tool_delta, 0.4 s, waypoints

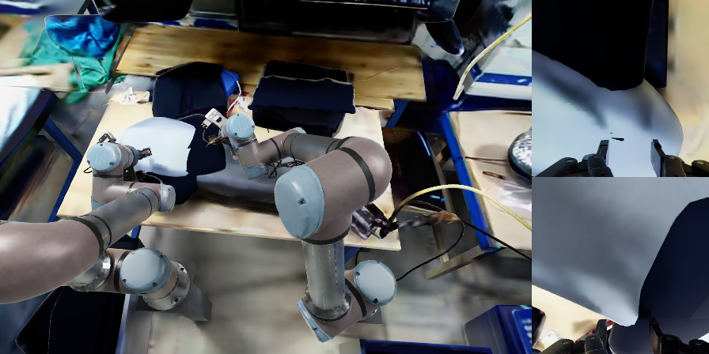R -140 911 709, -27 82 51, -92 -7 -38, 46. L -445 907 618, -11 81 57, -96 7 -29, 46. Camera 1041, 2 86 51, 100 -2 0

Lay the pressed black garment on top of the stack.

R503500502500501500454 L503501502500500501455
